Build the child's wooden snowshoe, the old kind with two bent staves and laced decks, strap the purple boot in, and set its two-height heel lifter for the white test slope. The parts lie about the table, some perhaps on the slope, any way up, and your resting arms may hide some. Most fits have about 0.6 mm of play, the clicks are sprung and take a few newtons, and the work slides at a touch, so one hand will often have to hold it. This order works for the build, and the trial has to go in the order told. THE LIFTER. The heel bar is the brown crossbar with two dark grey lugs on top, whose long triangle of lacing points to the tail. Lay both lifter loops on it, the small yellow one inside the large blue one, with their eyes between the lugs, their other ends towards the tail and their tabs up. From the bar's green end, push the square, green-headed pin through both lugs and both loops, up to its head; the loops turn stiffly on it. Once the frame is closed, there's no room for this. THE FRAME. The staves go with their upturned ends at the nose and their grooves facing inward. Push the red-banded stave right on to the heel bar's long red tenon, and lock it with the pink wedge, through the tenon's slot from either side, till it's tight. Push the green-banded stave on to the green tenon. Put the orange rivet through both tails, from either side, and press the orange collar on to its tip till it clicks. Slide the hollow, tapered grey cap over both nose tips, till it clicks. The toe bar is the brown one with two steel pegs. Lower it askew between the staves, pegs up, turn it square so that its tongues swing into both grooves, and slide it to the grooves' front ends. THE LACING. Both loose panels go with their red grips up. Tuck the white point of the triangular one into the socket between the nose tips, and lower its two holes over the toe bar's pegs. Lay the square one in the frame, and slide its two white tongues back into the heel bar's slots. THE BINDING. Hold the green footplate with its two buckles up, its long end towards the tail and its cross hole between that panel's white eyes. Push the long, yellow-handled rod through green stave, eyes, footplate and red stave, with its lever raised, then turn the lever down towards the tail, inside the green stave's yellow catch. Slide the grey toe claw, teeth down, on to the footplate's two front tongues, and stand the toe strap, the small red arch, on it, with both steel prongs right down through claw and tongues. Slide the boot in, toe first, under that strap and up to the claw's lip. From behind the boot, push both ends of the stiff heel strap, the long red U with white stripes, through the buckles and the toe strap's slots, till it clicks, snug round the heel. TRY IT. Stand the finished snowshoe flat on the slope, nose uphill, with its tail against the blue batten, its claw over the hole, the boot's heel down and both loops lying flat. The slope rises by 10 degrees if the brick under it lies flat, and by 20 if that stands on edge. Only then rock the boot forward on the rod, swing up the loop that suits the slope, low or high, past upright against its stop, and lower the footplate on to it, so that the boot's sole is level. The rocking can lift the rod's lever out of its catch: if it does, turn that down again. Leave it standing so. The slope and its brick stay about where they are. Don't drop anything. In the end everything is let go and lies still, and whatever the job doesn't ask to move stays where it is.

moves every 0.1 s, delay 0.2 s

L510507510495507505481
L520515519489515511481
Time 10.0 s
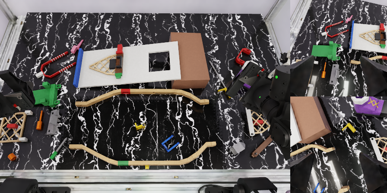C563 R574636323511558581590529467086 L420619317490532594598487515086

L532523531483524517486
L540524538482532520500
L544520541484537520500
L546517541487540519500
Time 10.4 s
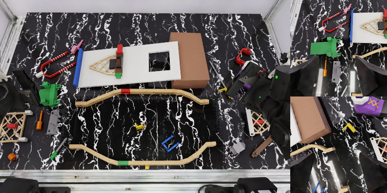C563 R574636323511558581590529467086 L426629324500548588600501500067

L549514542489543517500
L550514542490545515500
L552515541491547512500
L553519539491548510500
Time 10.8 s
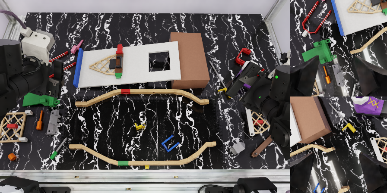C563 R574636323511558581590529467086 L439639337519567572592514463067

L554523537491550507500
L555525536490551505500
L556525535491552502500
L557526533491552499500
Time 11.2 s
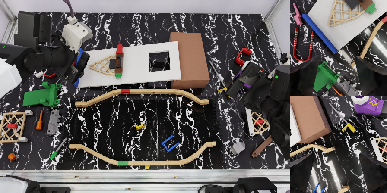C563 R574636323511558581590529467086 L452648353538578550566515427067

L555525527491549495500
L553524521491547493500
L544519510491539492500
L538514501492532492500
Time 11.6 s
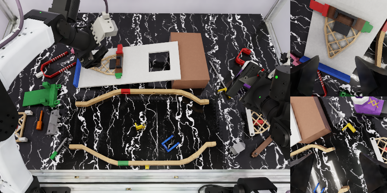C563 R574636323511558581590529467086 L464656367552581527533511406067

L526506488492522493500
L518498483493515494500
L512494480494509495500
L511493484495506495500
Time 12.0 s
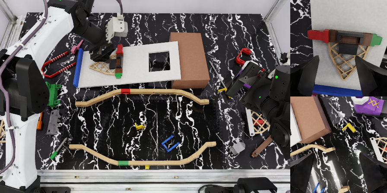C563 R574636323511558581590529467086 L473663374559580508506506400067

L510495487496504495500
L510495488496504496500
L509495491497503496500
L507496493498502497500
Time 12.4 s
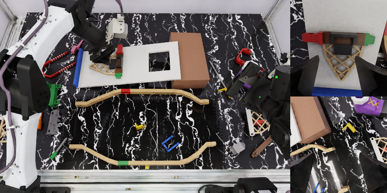C563 R574636323511558581590529467086 L474662371561579504503503400067

L505498497
hold
hold
hold
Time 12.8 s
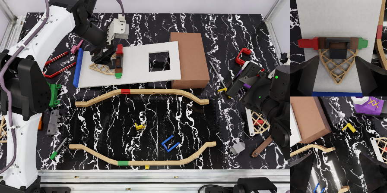C563 R574636323511558581590529467086 L476661369564577501501501400067

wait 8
L503507500500501500500
L506511500499501499500
L508514499
L510515499
L511516499
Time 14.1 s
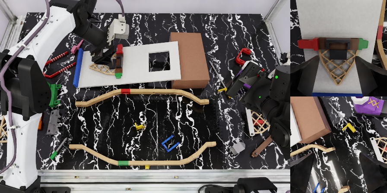C563 R574636323511558581590529467086 L476662370564577502501502400067

L511515499
L510515500
L508515499
L508515500
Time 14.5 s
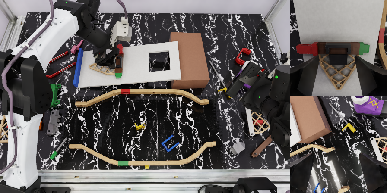C563 R574636323511558581590529467086 L478664370564577501499502400067

L508516499
L507516499497500500500
L505515498497500500500
L503513499497500500500
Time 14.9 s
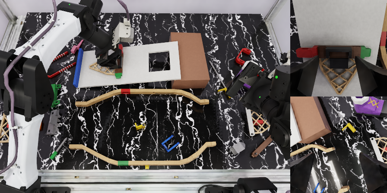C563 R574636323511558581590529467086 L480665370564577502499503400067

L502510499
L502509499
L502509499
L502508499
L502505499
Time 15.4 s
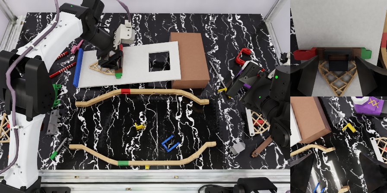C563 R574636323511558581590529467086 L480667370564577501499502400067

L502500500
L502499500
L502499500
hold
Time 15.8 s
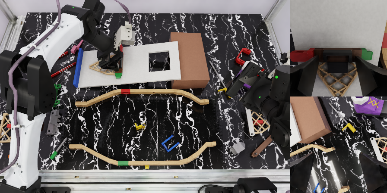C563 R574636323511558581590529467086 L481669369564577500500500400067

hold
L501499500500500500470
L501499500500500500470
L501500501500500500479
L500500501501500501487
L500500501501501501487
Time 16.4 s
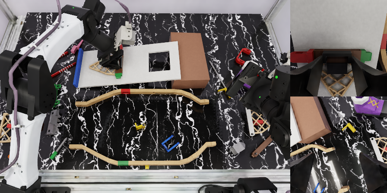C563 R574636323511558580590529467086 L481668369565576499500499400050

L500500501501501500487
hold
hold
hold
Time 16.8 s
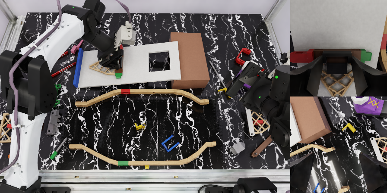C563 R574636323511558581590529467086 L481668369565576499500499400050

hold
L500489500
L500479499
L502473485501500502490
L503470470500500503490
L501473466500499504490
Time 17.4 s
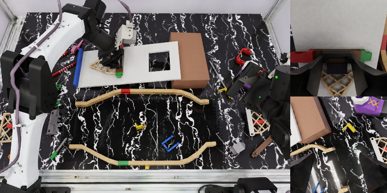C563 R574636323511558580590529467086 L482667370565576499499500400050

L502467463503498504490
L502469463504497504490
L500473459505496504490
L499476474505495503490
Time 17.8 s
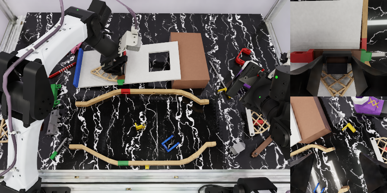C563 R574636323511558580590529467086 L485665356561579494496495400050

L500478475506495503490
L500482475506495503490
L499488464505495505490
L499485472505495504490
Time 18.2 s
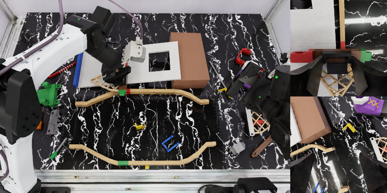C563 R574636323511558580590529467086 L487662345559581494496496400050

L501484474506495503490
L501486474507494503490
L499492465505494504490
L499491473505495503490
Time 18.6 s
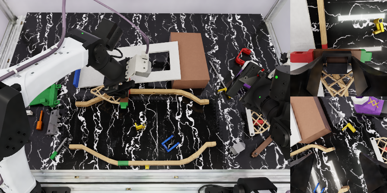C563 R574636323511558580590529467086 L489662333555583495496496400050

L500497478506494502490
L499507482506493502490
L498516477505493503490
L499510483505495502490
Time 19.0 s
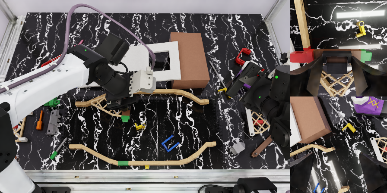C563 R574636323511558580590529467086 L490664322552585495496497400050

L501507491506494500490
L500504498507494499490
L499505498507494499490
L499505497506495500490
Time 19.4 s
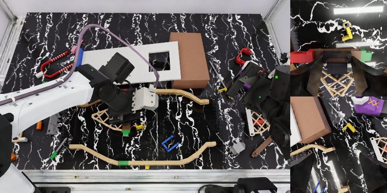C563 R574636323511558580590529467086 L491672314549587494496496400050

L500499501506495499490
L499498505506495498490
L498498507506495498490
L496500507505495499490
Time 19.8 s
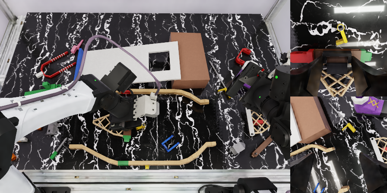C563 R574636323511558580590529467086 L491676311548587495496496400050

L496501507505496499490
L496500507505496499490
L496502506504496500490
L496504505504496500490
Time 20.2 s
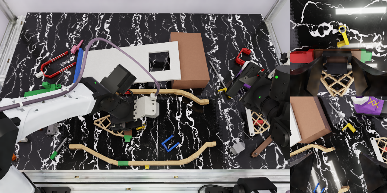C563 R574636323511558580590529467086 L492677312549587497497498400050

L496502505503496500490
L495502504503496501490
L495501504502496501490
L495501504502496501490
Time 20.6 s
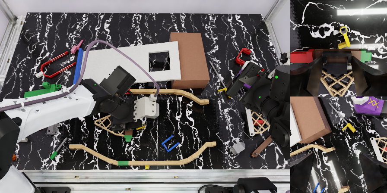C563 R574636323511558580590529467086 L492678312550587498497499400050

L494501504502496501490
L494501504502496501490
L494501503502497501490
L495501503502497501490
L495501503
